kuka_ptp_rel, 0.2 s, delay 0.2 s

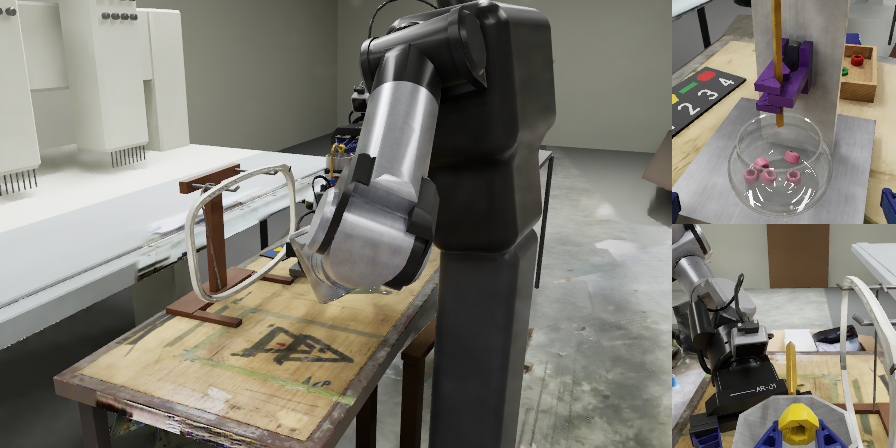R joints -52 -74 67 -84 3 -77 -29, 307 -115 265, -19 98 0, 98 19 0, 17. L joints 8 50 -39 -118 -44 -14 26, 254 23 92, 47 -86 -21, -88 -48 0, 95. Camera -344 993 497, 49 -82 -30, -86 -52 0

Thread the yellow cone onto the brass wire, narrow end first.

R: PTP_REL {A1 0.59, A2 1.07, A3 -0.12, A4 0.83, A5 -0.85, A6 -0.71, A7 -0.75}
R: GRIP(13.9)
L: GRIP(95.7)
